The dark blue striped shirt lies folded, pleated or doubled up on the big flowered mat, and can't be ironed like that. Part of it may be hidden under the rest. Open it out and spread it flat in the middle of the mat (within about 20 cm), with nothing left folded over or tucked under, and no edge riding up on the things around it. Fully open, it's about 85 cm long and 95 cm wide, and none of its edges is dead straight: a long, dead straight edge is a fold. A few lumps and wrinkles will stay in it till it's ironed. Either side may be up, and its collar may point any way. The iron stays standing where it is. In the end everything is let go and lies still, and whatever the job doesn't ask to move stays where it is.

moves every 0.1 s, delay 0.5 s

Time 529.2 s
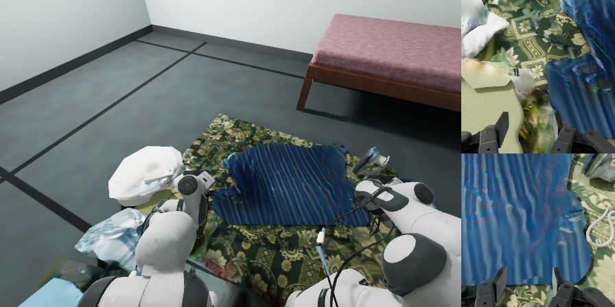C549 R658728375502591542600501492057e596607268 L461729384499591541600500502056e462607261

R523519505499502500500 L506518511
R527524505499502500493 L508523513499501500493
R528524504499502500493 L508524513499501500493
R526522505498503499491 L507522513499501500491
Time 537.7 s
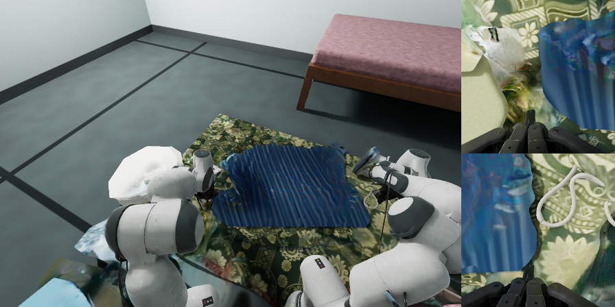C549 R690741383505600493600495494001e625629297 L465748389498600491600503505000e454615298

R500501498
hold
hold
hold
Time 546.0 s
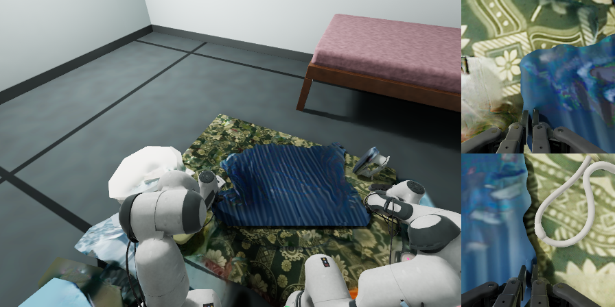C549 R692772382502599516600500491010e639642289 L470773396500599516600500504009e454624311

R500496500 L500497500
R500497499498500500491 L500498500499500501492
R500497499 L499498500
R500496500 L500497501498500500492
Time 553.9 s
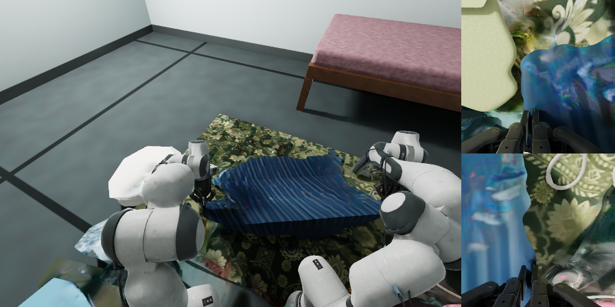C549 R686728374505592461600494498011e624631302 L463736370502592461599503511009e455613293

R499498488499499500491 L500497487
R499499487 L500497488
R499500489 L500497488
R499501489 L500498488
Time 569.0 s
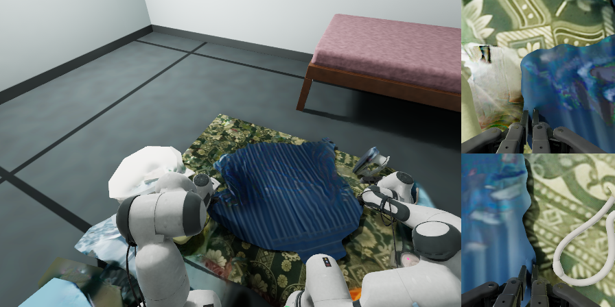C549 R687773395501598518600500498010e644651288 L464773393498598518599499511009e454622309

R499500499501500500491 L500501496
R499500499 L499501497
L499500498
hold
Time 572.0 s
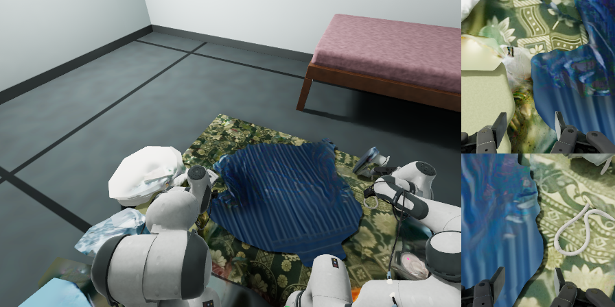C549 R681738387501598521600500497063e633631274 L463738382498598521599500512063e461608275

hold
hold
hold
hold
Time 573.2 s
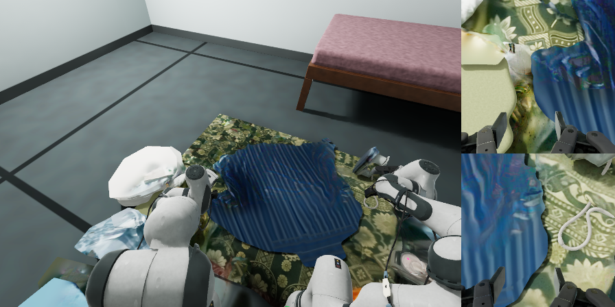C549 R680736386500598521600500498063e631629271 L463736381498598521599499512063e462607269

hold
hold
hold
hold
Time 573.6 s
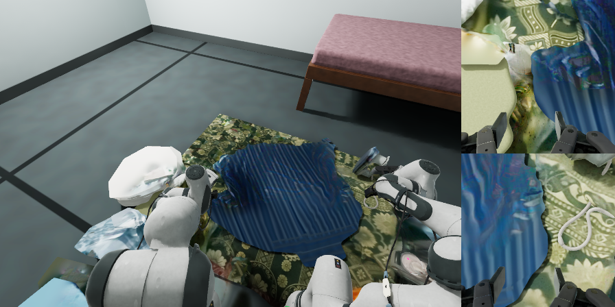C549 R680736386500598521600500498063e631629271 L463736381498598521599499512063e462607269

done
